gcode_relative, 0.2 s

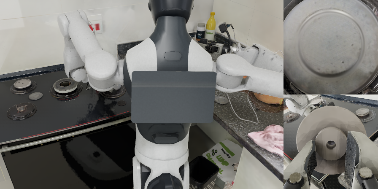R 312 -199 314, 42 91 7, 90 -40 -19, 28. L 446 252 6, 40 -65 -64, -87 -50 -3, 119. Camera -937 144 856, 83 -4 -55, -5 -100 0

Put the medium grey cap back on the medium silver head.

T1 G91 G1 X0.0 Y0.0 Z0.0 A0.0 B0.0 C0.0 S0.0
T2 G91 G1 X0.3 Y0.0 Z-2.8 A0.0 B0.0 C0.0 S116.1
